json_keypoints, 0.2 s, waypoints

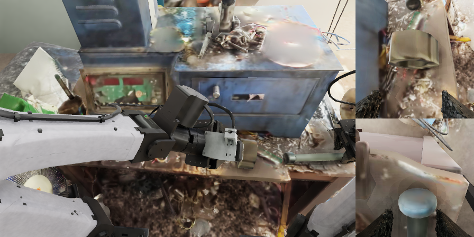R 250 -388 23, 7 -1 -100, -99 -7 -7, 42. L 212 -64 90, 31 -67 -68, -86 10 -49, 59. Camera -97 -4 564, 64 9 -76, 8 -100 -5
{"right": {"points": [241.3, -386.9, 142.4, 280.8, -385.7, 25.0, 219.5, -390.3, 20.5]}, "left": {"points": [174.9, 16.3, 171.4, 178.0, -60.1, 70.9, 245.9, -68.0, 109.8]}}

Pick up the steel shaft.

{"right": {"points": [239.8, -383.6, 136.4, 279.1, -380.8, 18.9, 217.1, -385.6, 14.6]}, "left": {"points": [174.9, 16.3, 171.5, 178.4, -60.2, 71.2, 245.7, -67.9, 109.8]}}
